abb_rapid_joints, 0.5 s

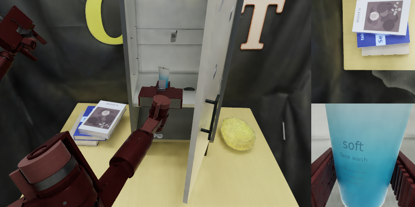R joints 48 92 -26 -46 38 -14 79, 778 100 371, 55 83 -10, 83 -55 0, 38. L joints -69 47 -41 -112 -109 128 -36, 342 397 501, 55 1 -83, -52 -78 -36, 92. Camera 381 -604 850, 37 72 -58, 89 -46 0
T_ROB_R: MoveAbsJ [48.4,92.4,-25.7,-45.9,37.9,-13.7,78.6], vmax, fine, tool0;
T_ROB_R: g_MoveTo 38.4;
T_ROB_L: MoveAbsJ [-68.9,46.8,-40.7,-111.8,-108.7,128.3,-36.5], vmax, fine, tool0;
T_ROB_L: g_MoveTo 92.0;

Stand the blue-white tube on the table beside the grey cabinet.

T_ROB_R: MoveAbsJ [49.4,73.3,-18.6,-69.7,39.6,-7.4,68.0], vmax, fine, tool0;
T_ROB_R: g_MoveTo 34.4;
